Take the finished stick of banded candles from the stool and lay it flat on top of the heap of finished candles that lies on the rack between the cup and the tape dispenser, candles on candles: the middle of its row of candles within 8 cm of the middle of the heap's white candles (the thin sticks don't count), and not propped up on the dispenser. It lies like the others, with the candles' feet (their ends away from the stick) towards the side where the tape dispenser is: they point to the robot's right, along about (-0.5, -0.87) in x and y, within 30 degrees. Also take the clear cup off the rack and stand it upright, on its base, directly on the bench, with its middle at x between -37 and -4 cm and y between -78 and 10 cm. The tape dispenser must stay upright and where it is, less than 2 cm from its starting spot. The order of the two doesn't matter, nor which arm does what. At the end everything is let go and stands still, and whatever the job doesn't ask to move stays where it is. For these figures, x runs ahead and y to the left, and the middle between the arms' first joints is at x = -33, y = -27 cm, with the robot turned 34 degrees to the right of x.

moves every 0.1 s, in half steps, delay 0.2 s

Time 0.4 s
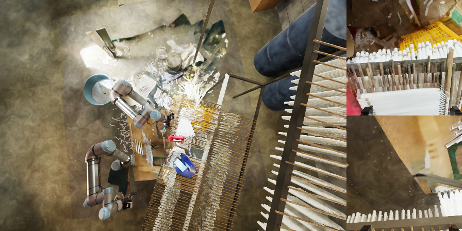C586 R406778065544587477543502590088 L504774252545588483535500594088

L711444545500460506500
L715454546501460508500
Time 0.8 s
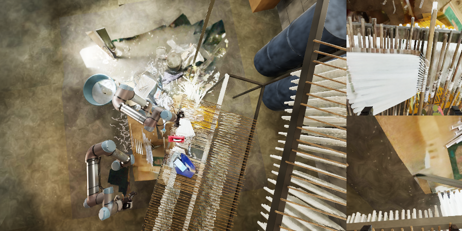C586 R406778065544587477543502590088 L528766256545589491520500598088

L686480542500468506500
L650488533502474504500
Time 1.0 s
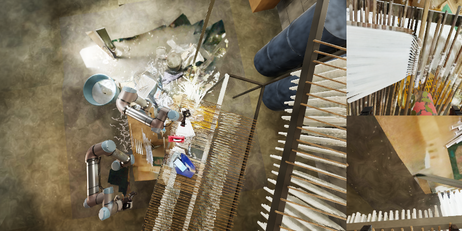C586 R406778065544587477543502590088 L541764259544590495512500599088

L619494527502480504500
L579496517501486502500
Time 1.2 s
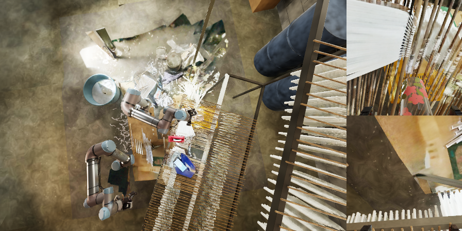C586 R406778065544587477543502590088 L552762261543590498505500600088

L548498513501492502500
L525500507
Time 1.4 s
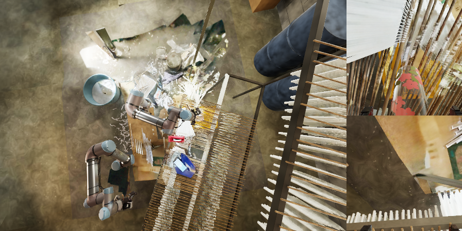C586 R406778065544587477543502590088 L559762262542591500501500600088

L513500505
L505500502
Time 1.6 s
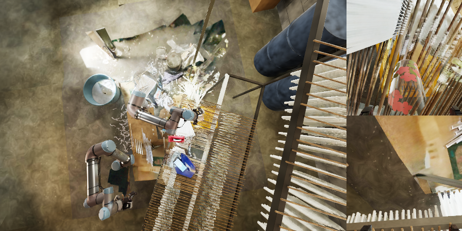C586 R406778065544587477543502590088 L561762263542591500500500600088

hold
hold
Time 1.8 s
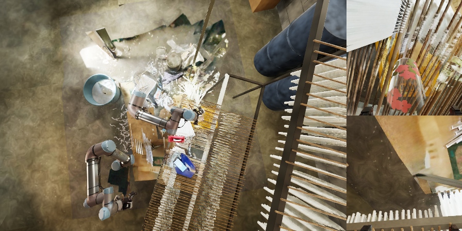C586 R406778065544587477543502590088 L561762263542591500500500600088

hold
L508520499
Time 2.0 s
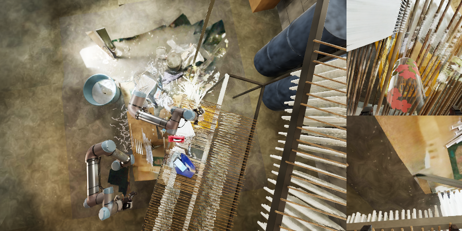C586 R406778065544587477543502590088 L562762263542591500500500600088

L516542498
L528570495
L536592492
L541600494
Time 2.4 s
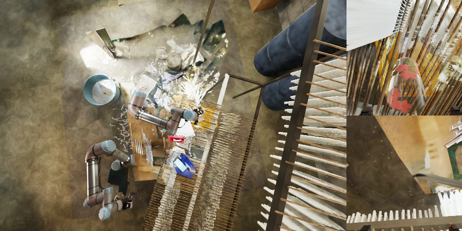C586 R406778065544587477543502590088 L563766263542591500499500600088

L543602493
L542600498
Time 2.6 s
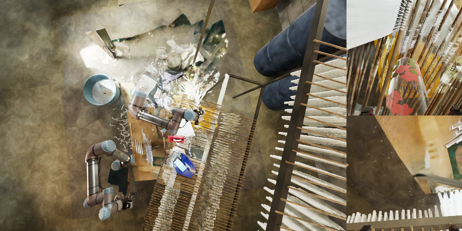C586 R406778065544587477543502590088 L565772262542591501499500600088

L542598498
L539588499
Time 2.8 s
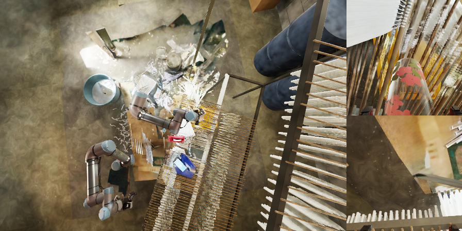C586 R406778065544587477543502590088 L568778262542591501499500600088

L532578500
L523556499
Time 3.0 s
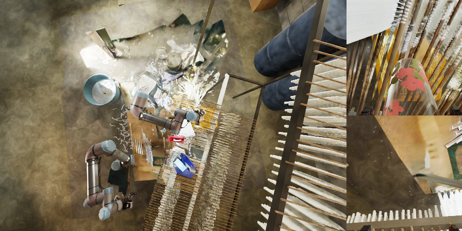C586 R406778065544587477543502590088 L571783262542591501499500600088

L515536500
L509520501
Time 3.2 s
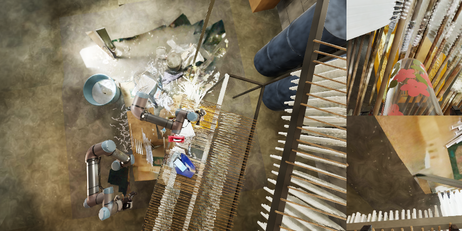C586 R406778065544587477543502590088 L572786262542591501499500600088

L504512500
L500506500
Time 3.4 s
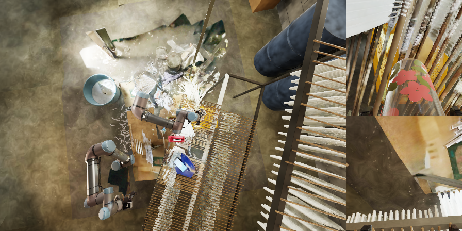C586 R406778065544587477543502590088 L573788262542591501499500600088

L500504500
hold
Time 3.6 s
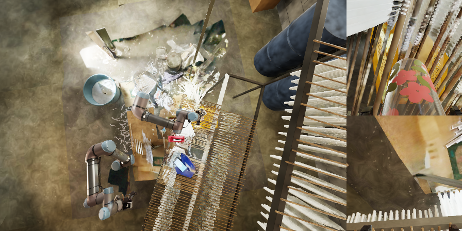C586 R406778065544587477543502590088 L573788262542591501499500600088

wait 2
L500502500500498500460
L500502500500498500460
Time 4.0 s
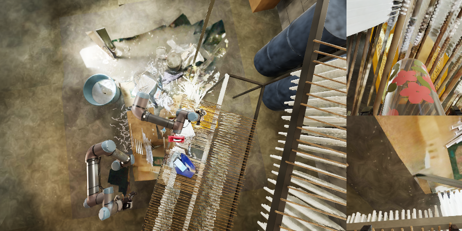C586 R406778065544587477543502590088 L573788262542591501499500600088

L500502500500498500460
hold
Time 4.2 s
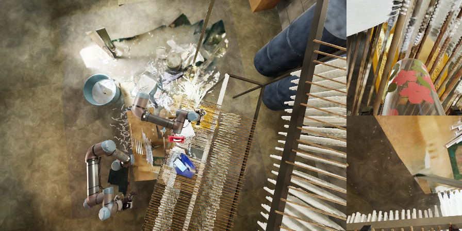C586 R406778065544587477543502590088 L573789262542591501499500600088

L500502500500500500460
L500502500500500500460
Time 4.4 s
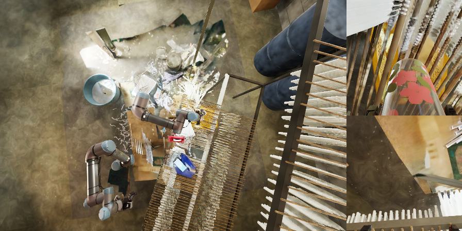C586 R406778065544587477543502590088 L573789262542591501499500600070

L500502500500500500460
L500502500500500500460
